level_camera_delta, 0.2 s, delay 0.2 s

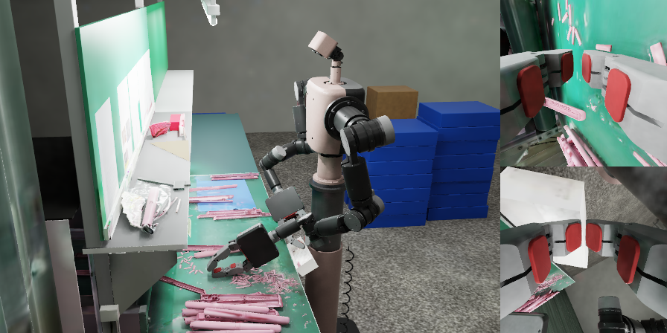R 234 1012 1782, 40 65 -65, 87 -48 6, 9. L -148 1007 1585, -87 49 -10, 50 87 -3, 23. Camera 1027, 0 34 94, 100 0 0

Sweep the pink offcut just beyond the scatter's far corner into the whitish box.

R500500500500500500499 L499501503500506499500
